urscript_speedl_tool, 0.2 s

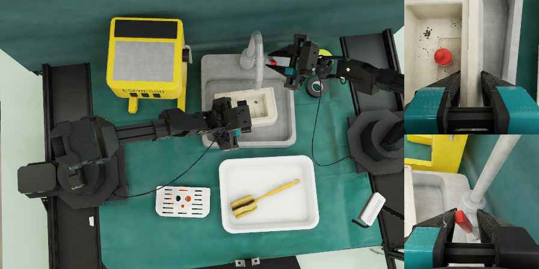R 199 1039 410, -88 40 26, 19 -21 96, 25. L 116 1128 239, 61 77 16, 15 9 -98, 19. Camera 1218, 0 98 18, 100 0 0

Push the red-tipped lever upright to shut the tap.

speedl(in_tool([-0.009, 0.096, 0.020, 0.26, -0.16, 0.60]), a=5) # right
rq_move(163) # right
speedl(in_tool([0.000, 0.000, 0.000, 0.00, 0.00, 0.00]), a=5) # left
rq_move(255) # left
